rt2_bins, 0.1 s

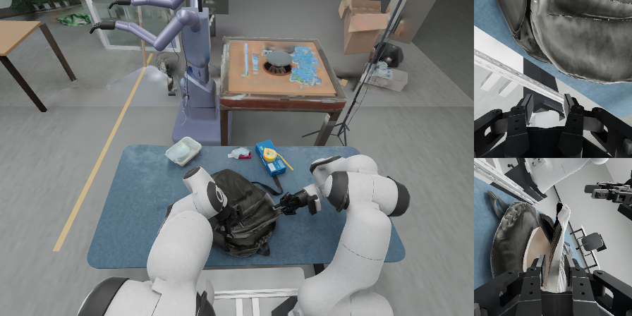R 414 -137 104, -39 90 -19, 34 33 88, 24. L 270 60 208, -25 -49 -84, 75 -64 15, 40. Camera -98 78 1133, 62 -1 -78, 2 -100 3

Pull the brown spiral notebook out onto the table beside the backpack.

0 131 131 133 120 139 126 182 128 128 128 128 128 128 135
